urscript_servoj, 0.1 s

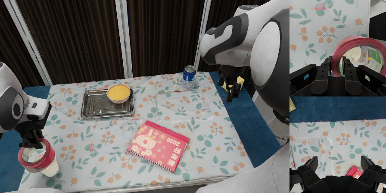R joints 0 -7 -12 -140 -2 133 32, 456 -347 208, 0 0 -100, -100 -4 0, 85. L joints 7 -29 12 -169 8 140 56, 303 337 159, -1 -1 -100, -100 1 1, 20. Camera -125 -39 804, 70 0 -72, -3 -100 -3
servoj([0.0001, -0.1285, -0.2076, -2.4467, -0.0316, 2.3193, 0.5574]) # right
rq_move(1) # right
servoj([0.1161, -0.5053, 0.2035, -2.9474, 0.1468, 2.4373, 0.9747]) # left
rq_move(195) # left

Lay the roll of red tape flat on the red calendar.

servoj([0.1186, -0.5284, 0.1960, -2.9517, 0.1518, 2.4242, 0.9681]) # left
rq_move(255) # left
